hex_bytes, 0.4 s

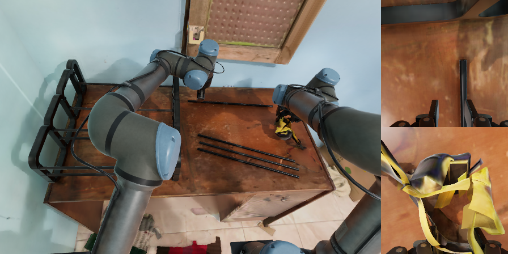R 530 797 610, -12 99 3, -96 -12 24, 45. L 122 789 718, 0 100 10, 3 -10 99, 33. Camera 856, 8 82 56, 99 -10 0

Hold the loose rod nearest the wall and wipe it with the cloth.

800800800800800800EC68138CE8157E57FD7BB9DB
